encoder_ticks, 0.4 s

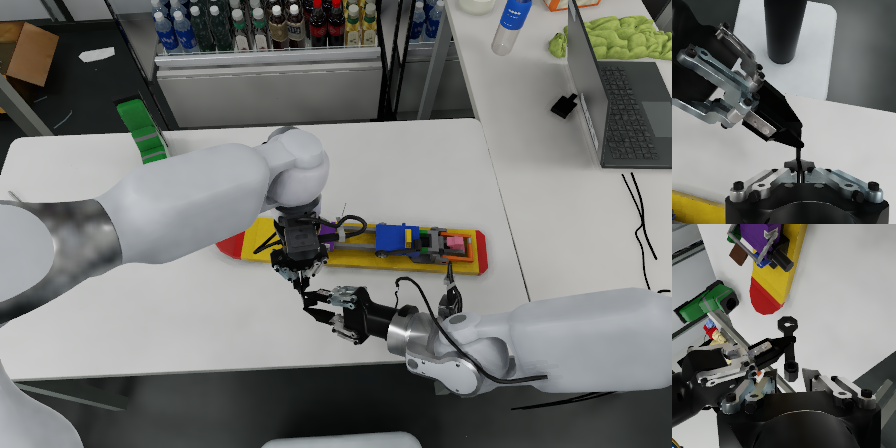R joints 42 51 -109 123 -147 3 -21, 410 79 158, 38 83 -41, -67 -6 -74, 28. L joints -49 -71 99 -82 -25 -30 72, 442 92 125, -22 4 -97, -18 98 8, 4. Camera 168 37 896, 47 -1 -88, -3 -100 0
2524,2631,811,3442,372,2086,1807,28,1493,1241,3171,1110,1760,1709,2868,4

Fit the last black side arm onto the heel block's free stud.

2522,2631,812,3441,371,2086,1806,0,1493,1241,3171,1110,1760,1709,2868,0
